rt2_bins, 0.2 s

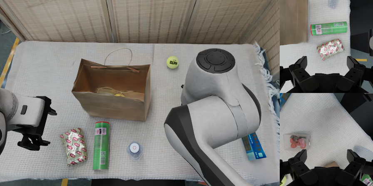R 380 -179 279, -8 -8 -99, -73 68 0, 85. L 338 268 309, 0 -17 -99, -100 4 -1, 85. Camera 209 -13 906, 39 0 -92, 1 -100 1

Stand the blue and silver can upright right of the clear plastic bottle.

0 148 90 116 125 131 125 0 129 133 134 139 129 128 1
